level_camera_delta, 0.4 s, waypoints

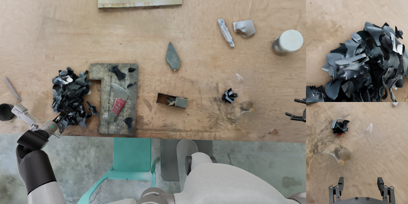R 594 721 1, -59 71 38, 57 3 82, 69. L -546 768 -27, -14 90 42, 69 -22 69, 54. Camera 855, -8 100 4, 100 8 0

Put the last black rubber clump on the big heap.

R500500500500500500500 L500475497502500500502
